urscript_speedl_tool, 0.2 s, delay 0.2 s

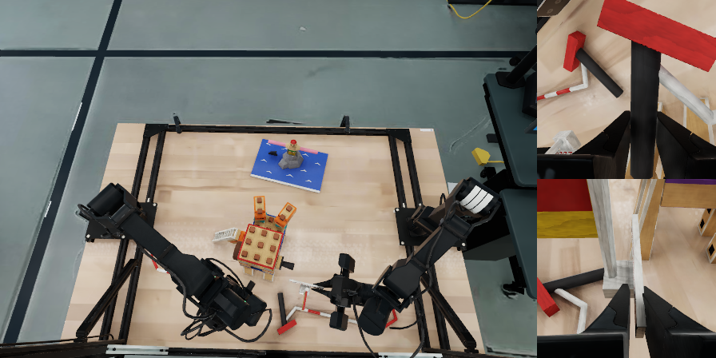R 131 926 105, -84 51 21, 23 -2 97, 5. L -67 896 81, 37 93 0, -77 31 56, 16. Camera 1034, 0 91 42, 100 0 0

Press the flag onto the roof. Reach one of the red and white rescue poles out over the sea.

speedl(in_tool([0.043, -0.014, -0.006, 0.00, 0.00, 0.00]), a=5) # right
rq_move(255) # right
speedl(in_tool([-0.001, -0.011, -0.060, 0.20, 0.08, 0.07]), a=5) # left
rq_move(255) # left
